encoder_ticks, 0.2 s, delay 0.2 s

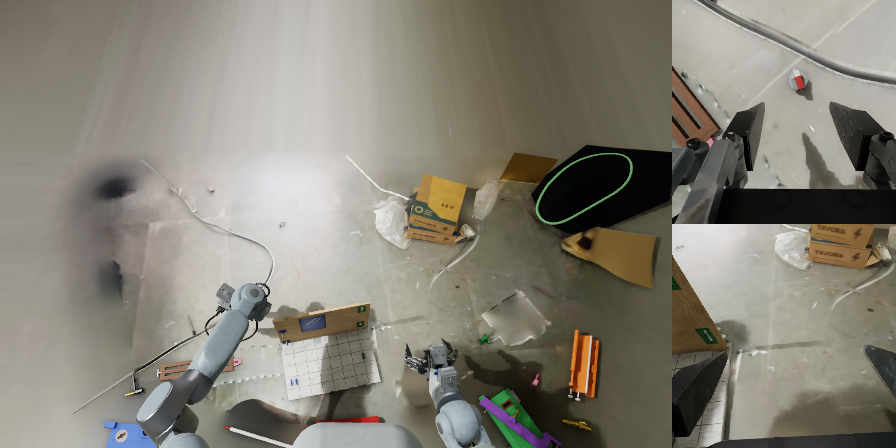R joints -91 65 21 115 22 -26 9, 417 -215 227, 80 12 -59, 15 -99 1, 101. L joints 28 -58 20 -61 -116 2 -70, 528 364 87, 14 31 -94, 88 -48 -3, 50. Camera 41 14 1564, 50 2 -87, 1 -100 -2
1010,2787,2291,3359,2299,1749,2155,101,2371,1385,2271,1359,729,2070,1246,50

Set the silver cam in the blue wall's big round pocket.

1010,2787,2291,3359,2299,1749,2155,101,2329,1329,2209,1475,689,1977,1221,50
